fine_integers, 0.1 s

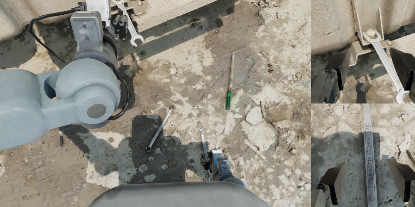R 272 -235 58, 57 6 -82, 11 -99 0, 54. L 520 110 725, 90 1 -43, 1 -100 0, 50. Camera 101 13 1185, 36 -1 -93, -4 -100 0
27247,-23521,5771,-29611,-1579,-9385,5429,52012,11047,72536,-26487,-77,-16812,4951

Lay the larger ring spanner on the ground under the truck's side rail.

27384,-23521,5585,-29619,-1568,-9342,5263,52013,11073,72562,-26492,-81,-16807,4964
